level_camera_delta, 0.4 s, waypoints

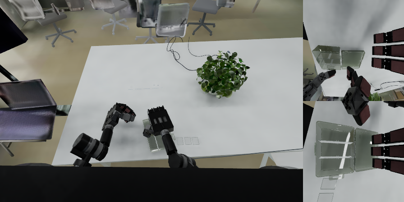R -20 835 382, -85 45 27, 47 44 76, 59, tips -24 91 162, -23 149 176, -29 173 153, -26 193 126. L -134 797 434, 79 -12 60, 21 -86 -46, 59, tips -23 -98 157, -25 -155 168, -29 -180 146, -28 -198 118. Base. Camera 948, -2 82 57, 100 2 0

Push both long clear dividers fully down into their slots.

R499499501500500501499t501500500i501501501m500500500r500500500 L500500500500500500499t501500499i499501499m500499500r500499500 B500500500
